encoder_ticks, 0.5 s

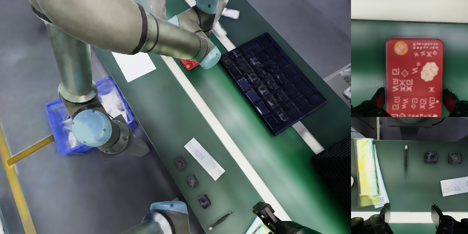R joints 64 -121 127 -96 -90 -25, 300 -260 225, 0 0 -100, 0 100 0, 66. L joints 91 -64 110 -136 -91 0, 555 398 2, 0 0 -100, -2 100 0, 88. Camera 175 11 765, 14 22 -96, 84 -54 0
2774,666,3491,956,1019,1761,66,3081,1315,3299,500,1018,2048,88

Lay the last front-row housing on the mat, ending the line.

2774,666,3491,956,1019,1761,66,3081,1295,3293,527,1018,2048,88
